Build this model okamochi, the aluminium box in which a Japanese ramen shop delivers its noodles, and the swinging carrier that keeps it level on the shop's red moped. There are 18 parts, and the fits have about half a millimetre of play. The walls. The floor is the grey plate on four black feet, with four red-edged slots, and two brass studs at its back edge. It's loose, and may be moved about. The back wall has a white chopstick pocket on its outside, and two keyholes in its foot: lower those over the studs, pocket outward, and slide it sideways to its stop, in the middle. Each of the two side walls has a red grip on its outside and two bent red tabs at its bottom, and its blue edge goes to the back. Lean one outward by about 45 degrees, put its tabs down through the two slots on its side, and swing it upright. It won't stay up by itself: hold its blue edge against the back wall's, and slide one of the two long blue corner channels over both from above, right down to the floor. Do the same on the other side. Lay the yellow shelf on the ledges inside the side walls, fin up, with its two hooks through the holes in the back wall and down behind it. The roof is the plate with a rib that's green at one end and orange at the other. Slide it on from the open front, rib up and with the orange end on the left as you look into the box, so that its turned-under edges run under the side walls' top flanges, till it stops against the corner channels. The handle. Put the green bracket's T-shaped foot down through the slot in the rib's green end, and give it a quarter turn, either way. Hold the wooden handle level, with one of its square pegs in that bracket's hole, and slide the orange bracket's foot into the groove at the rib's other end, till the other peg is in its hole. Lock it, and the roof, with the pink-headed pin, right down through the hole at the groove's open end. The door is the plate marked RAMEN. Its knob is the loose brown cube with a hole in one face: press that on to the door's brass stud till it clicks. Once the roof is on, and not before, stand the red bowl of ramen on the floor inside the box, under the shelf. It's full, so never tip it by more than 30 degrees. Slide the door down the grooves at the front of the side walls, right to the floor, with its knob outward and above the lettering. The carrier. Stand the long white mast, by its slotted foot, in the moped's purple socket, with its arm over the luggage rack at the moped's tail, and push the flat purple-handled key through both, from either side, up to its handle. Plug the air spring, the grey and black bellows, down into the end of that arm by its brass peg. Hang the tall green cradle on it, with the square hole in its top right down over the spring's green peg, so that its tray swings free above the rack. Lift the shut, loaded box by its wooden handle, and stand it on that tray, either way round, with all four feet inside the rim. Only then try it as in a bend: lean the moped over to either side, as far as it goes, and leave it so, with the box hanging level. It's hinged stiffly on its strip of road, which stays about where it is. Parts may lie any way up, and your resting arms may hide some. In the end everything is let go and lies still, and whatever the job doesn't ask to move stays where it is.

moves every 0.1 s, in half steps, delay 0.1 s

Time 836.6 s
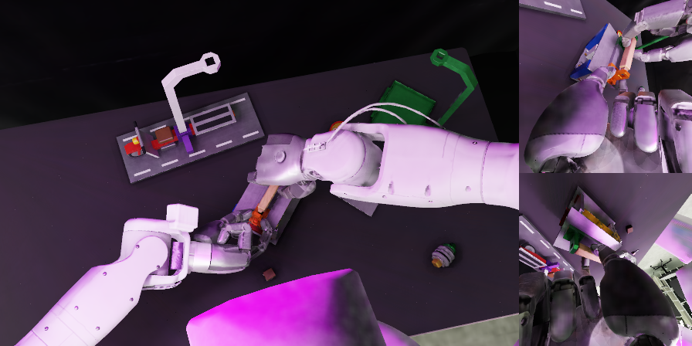C572 R507727317497600502585504448014e599639291 L499730303554530579584491446018e409685221

L506500510e498482522
L506500510
L505500505
hold
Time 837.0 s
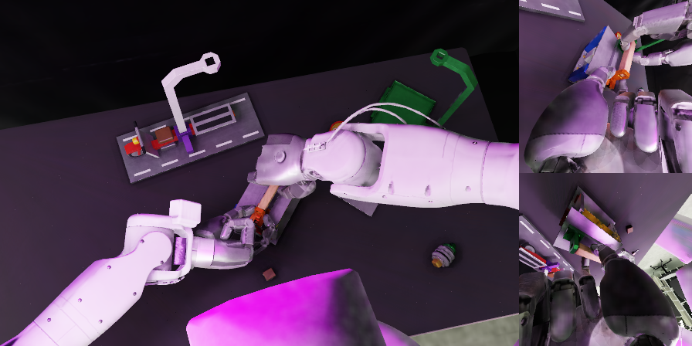C572 R507727317497600502585504448014e599639291 L500730305554530579584491446018e409683224

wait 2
R498500501 L498500501
R495500503 L495500503
R496500501 L495500503
Le496492505
hold
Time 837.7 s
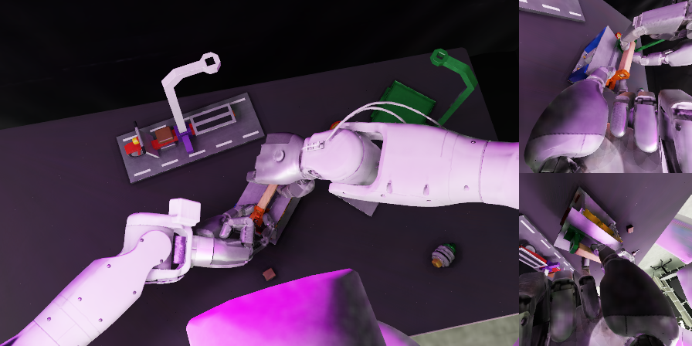C572 R507727318497600503585504448013e599639291 L500730305554530579584491446018e409683224

hold
hold
hold
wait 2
R500500500499500502514 L500500500500500500514
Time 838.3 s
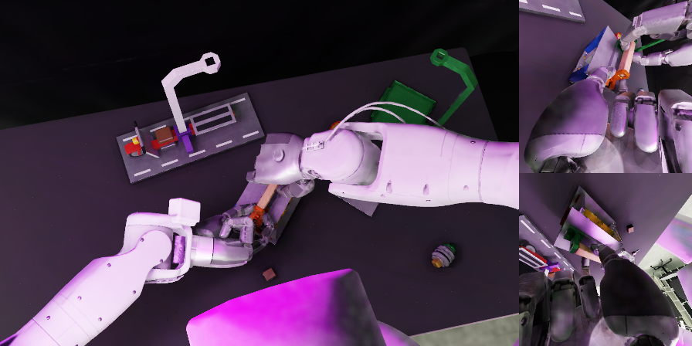C572 R507727318497600503585504448013e599639291 L500730305554530579584491446018e409682225

hold
L500500500500500500496
R502500501501502498492 L500500500500500500491
R500500500501502498491
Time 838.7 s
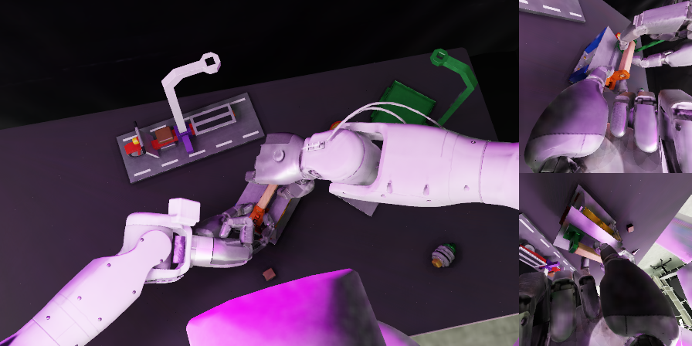C572 R507727317497600502585504447020e599639291 L500730305554530579584491446019e409682225

hold
hold
hold
hold
R503498503500500500515 L500496500500500500520
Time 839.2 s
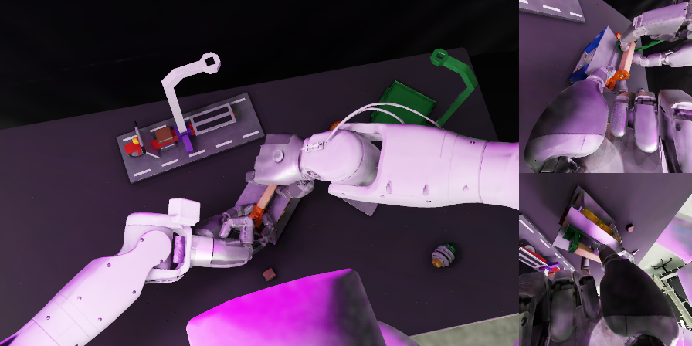C572 R506727317497600502585504447015e599639291 L500730305554530579584491446019e409682225

R505496505500500500515 L498492499500500500520
R503498505500500500508 L498494499500500500510
hold
hold
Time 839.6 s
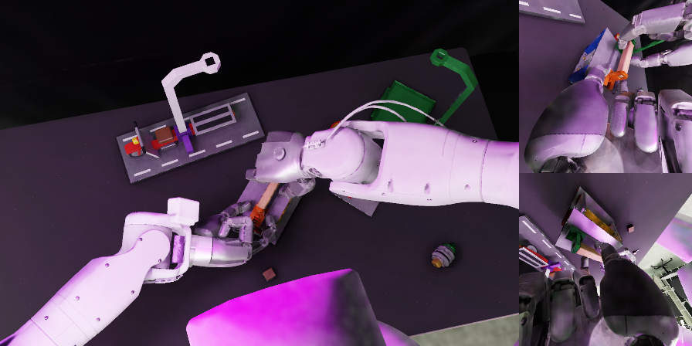C572 R507726318497600502585504447027e599638291 L500729306554530579584491447035e408682224

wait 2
R501490498 L493496488
R501482498 L485492477
R502470501 L475488468506504508500
R502460501 L469486462514506516500
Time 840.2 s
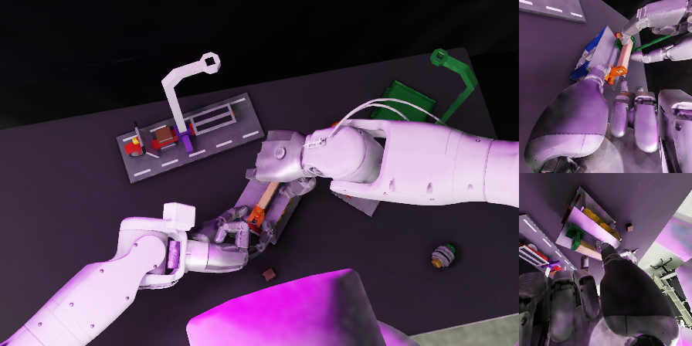C572 R507723318497600502585504447027e600637290 L497727301554529579583494445035e406679221

R500466500 L471494476533512540500e476458483
R500478500 L478500488548520559500e482460499
R502490501 L482500491556526561500
L482504489558528559500
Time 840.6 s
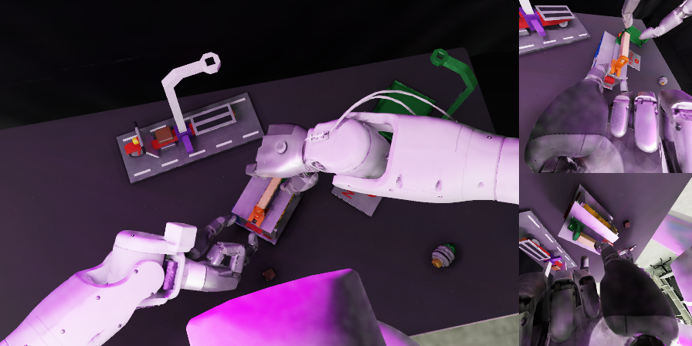C572 R507718318497600502585504447027e601635289 L492727297556524580568542440035e402672218

L483504485559528557500
L484506483560530556500
L484508483561536552500
L484508481561538550500
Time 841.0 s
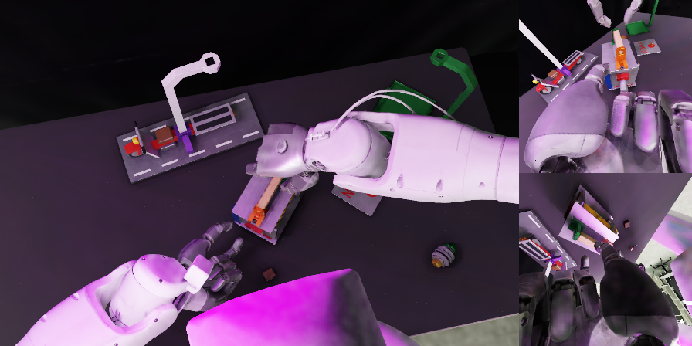C572 R507718318497600502585504447027e601635289 L488729294566514574526588460035e400669215

L485508477559540549500
L485510477558542547500
L485512477556546544500
L486514475556548544500
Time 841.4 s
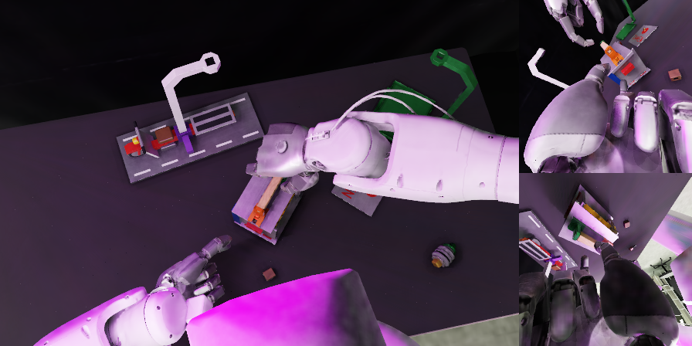C572 R507718318497600502585504447027e601635289 L484730290583511554485599502035e398665212

L485514473556552544500
L485514473554554544500
L483518472551556543496
L483518471549556542500
